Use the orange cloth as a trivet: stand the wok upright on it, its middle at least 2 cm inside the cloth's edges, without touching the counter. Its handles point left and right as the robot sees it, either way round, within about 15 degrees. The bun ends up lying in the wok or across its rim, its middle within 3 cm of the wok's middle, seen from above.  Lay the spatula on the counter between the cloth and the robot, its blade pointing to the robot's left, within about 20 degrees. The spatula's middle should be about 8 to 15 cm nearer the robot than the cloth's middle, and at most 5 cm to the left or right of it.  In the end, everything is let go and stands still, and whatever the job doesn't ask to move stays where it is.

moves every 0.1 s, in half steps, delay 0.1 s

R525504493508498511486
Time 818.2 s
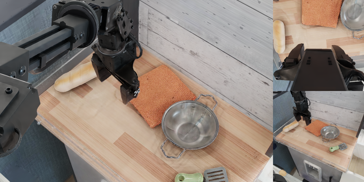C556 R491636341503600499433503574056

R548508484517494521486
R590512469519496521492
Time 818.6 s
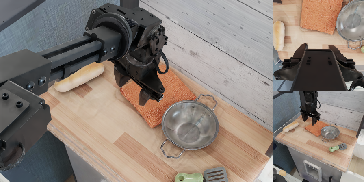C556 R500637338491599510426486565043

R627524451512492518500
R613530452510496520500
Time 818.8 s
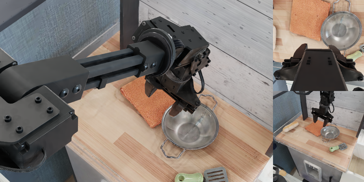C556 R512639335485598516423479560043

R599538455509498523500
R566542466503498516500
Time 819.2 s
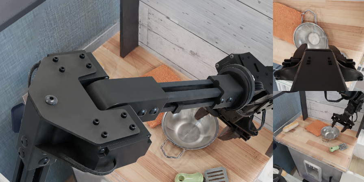C556 R530645327475595521423468555043

R503510495
R496504501
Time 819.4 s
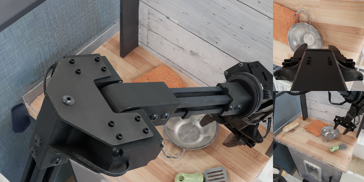C556 R531647327474594520423467555043

hold
R496502501
R496502501
R496502501
hold
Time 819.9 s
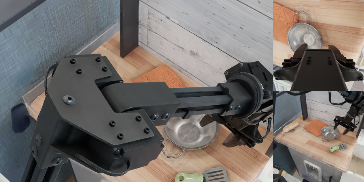C556 R531647327474594520423467555043

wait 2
R500522500
R498546500
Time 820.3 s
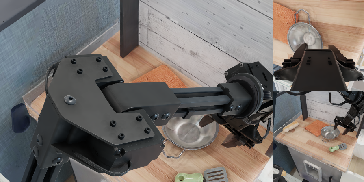C556 R531647327473594520423467555043

R498548500
R498538498
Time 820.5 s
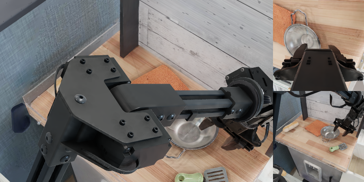C556 R531652327473594520423466555043

R500526500
R502516500
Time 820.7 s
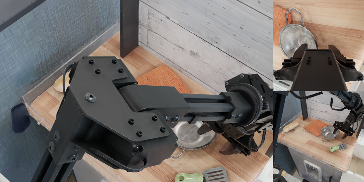C556 R531655327473594520424466555043

R502510500500502498460
R502504500500502498460
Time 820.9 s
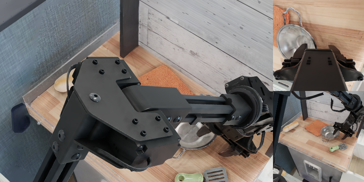C556 R531655327473594520424466555036

R502504500500502498472
R502504500500502498492
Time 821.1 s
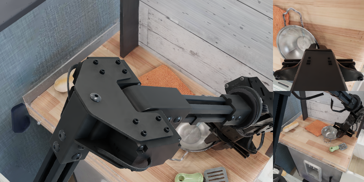C556 R531655327473594520424466555007

R502504500500502498495
R502502500500502498495
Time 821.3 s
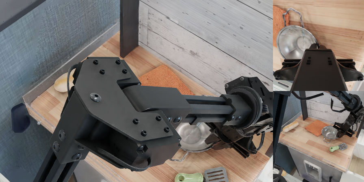C556 R531655327473594520424466555007

R502502500500500498495
R498476500500504498495
R496448503500508498495
R479446515500534500495
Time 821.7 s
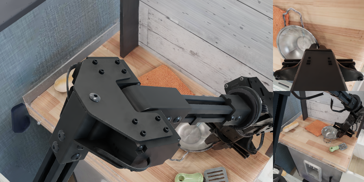C556 R530654326473594520426466558006

R463444528502556500495
R452462535504564497495
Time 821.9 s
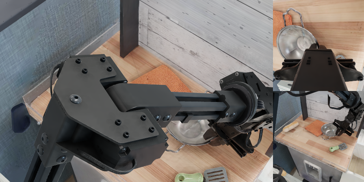C556 R527650328478594524441467573006

R449474537504566497495
R450480535502566498495
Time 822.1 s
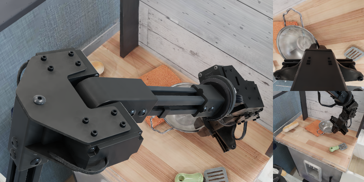C556 R524649330484594528456467584006

R452484535502566498495
R452484535504566497495
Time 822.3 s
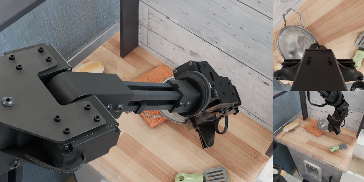C556 R520649333492595531481468593006

R450484533504566497495
R448488533502564498495
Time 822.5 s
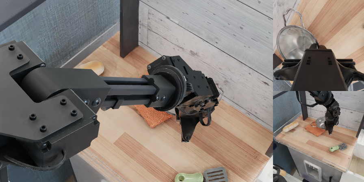C556 R515648336504594533515467593006

R446488536502562498495
R444494536502554498495
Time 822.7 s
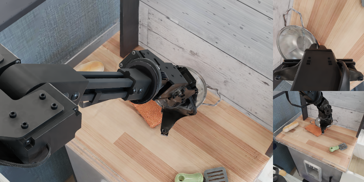C556 R511649339512595529540468586006

R443496539503548495495
R454500532502530498495
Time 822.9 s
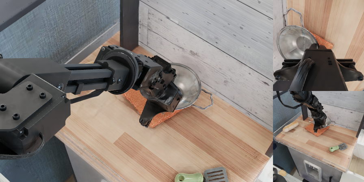C556 R506649341519594526557467575006

R461502527502516498495
R481500514500508498495
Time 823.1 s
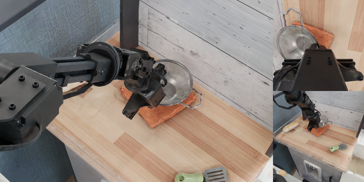C556 R503649344522594526562466570006

R491496508
R496498503
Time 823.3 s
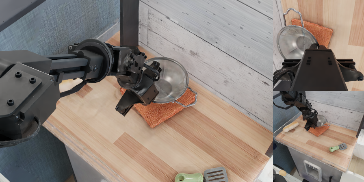C556 R502649345522594526562466570006

R498496502
R498496502
hold
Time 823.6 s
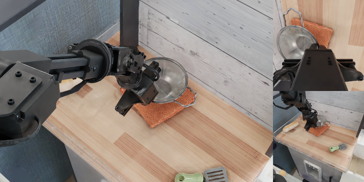C556 R502649345522594526562466571006

hold
hold
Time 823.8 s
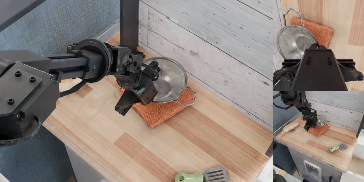C556 R501649345522594526562466571006

hold
R498512502
R496526503
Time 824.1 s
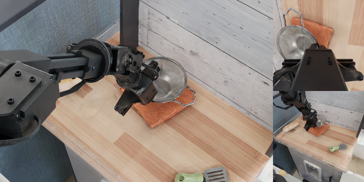C556 R501649345523594526562466571006

R497528505
R496524503
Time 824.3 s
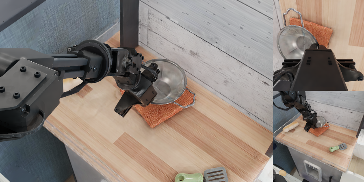C556 R501651345523594525562466571006

R496512503502500502525
R498504502502500502525
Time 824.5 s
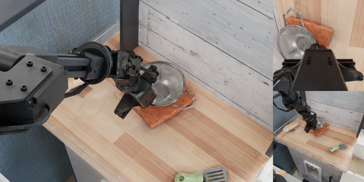C556 R501653346523594526562466571009

R498500502502500500518
hold
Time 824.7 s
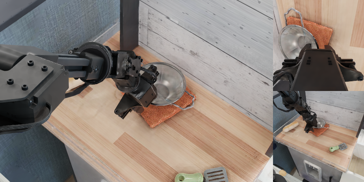C556 R501653346523594526562465571030

hold
hold
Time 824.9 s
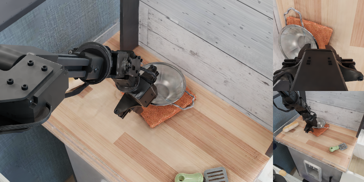C556 R501653346523594526562465570030

hold
R500474498491500508500
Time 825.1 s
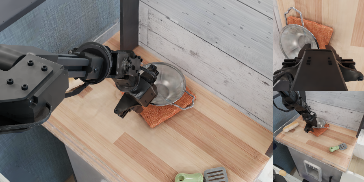C556 R501653346523594527562465570030

R498444500484500513500
R486438519482476514500
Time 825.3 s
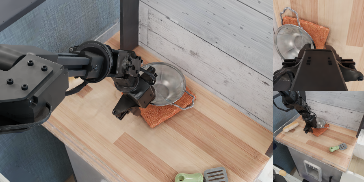C556 R500652345519596520563473573030

R475442536486450511500
R467466540482438510500
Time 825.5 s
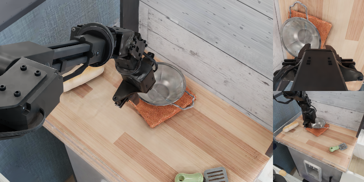C556 R498646347512598516554480582030

R460484543478432511500
R456496544475430507510
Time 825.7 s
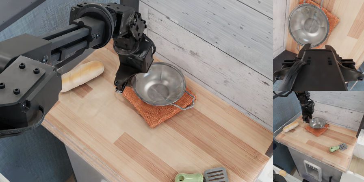C556 R496641351506599513534486593030

R458506542475430505510
R459510539484430501506
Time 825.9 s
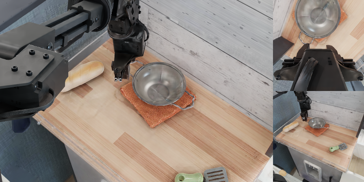C556 R491641357501600504503496600039

R457514540492430502500
R459518537496436501500
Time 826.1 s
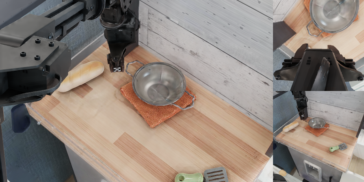C556 R488642360501600502484498599040

R462524534496444501500
R470528525496460501500
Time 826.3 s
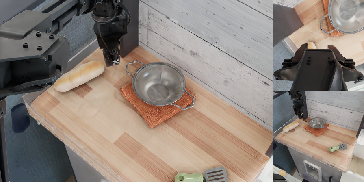C556 R485643364501600502463498593040

R477528517496474501500
R489518508498488500500
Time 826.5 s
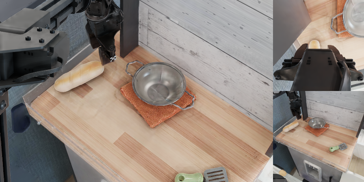C556 R482646366500600501451499587040

R496508503
hold
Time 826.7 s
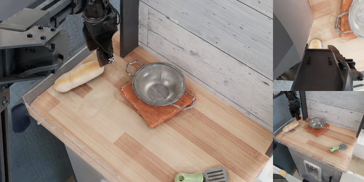C556 R481647366500600500449500586040

hold
hold
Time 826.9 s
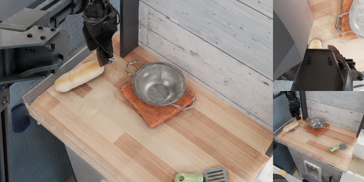C556 R481647367500600500449500586040

R500522502
R500540500500496500500
R499548496
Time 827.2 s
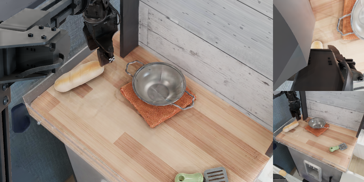C556 R481649368501600502448498585040

R499542496
R499532496
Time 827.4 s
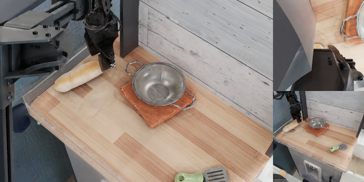C556 R481653368501600502447499585040

R499524496
R499516496
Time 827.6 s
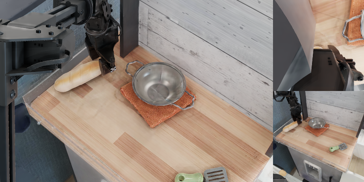C556 R481656368501600502447499585040

R500512498
R500508498498500500460
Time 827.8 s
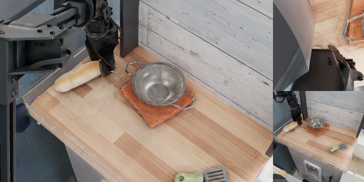C556 R481657368501600502447499585040

R500504498498500502460
R500502498500500500474
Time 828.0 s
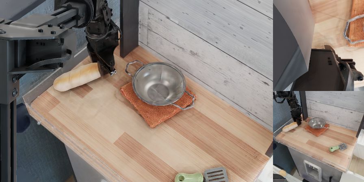C556 R481657367501600501447499585026

R500502498500500500476
R502502498498500500476
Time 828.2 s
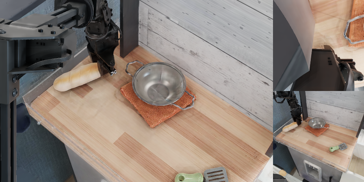C556 R481657367501600501447499585025

R502502498498502500476
R502476500
R500448500500504500490
R508424490500522500490
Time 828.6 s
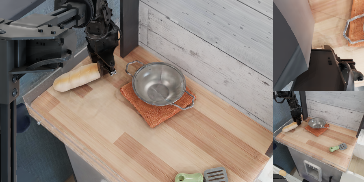C556 R481657367500600499447501585025

R516406487502538500490
R537424470504550499490
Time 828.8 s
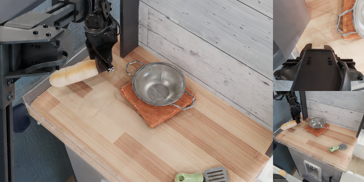C556 R481651365500600498454502589025

R552450454504556499490
R565474441502562500490
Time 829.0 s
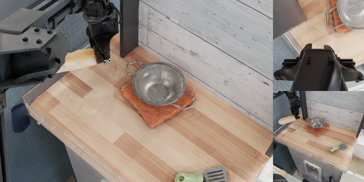C556 R483644363500600500469500595025

R567486441500564500490
R569490447502564500490
